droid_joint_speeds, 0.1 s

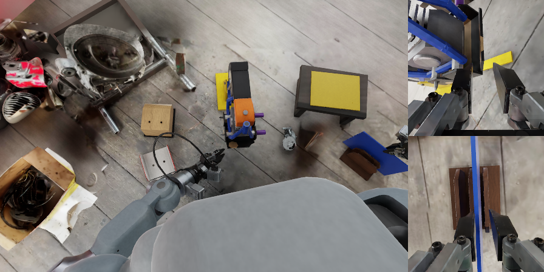R joints -119 -6 10 63 65 15 -36, 156 -678 163, 15 17 -97, 58 -82 -5, 16. L joints 68 -54 24 -99 44 0 10, 278 -78 159, 41 -75 -52, -70 12 -71, 22. Camera 102 32 1203, 24 -5 -97, -22 -98 0

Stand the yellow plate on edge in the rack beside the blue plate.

[0.01, -0.01, -0.03, 0.00, 0.01, 0.02, 0.00, 0.80, 0.00, 0.00, 0.00, 0.00, 0.00, 0.00, 0.00, 0.78]
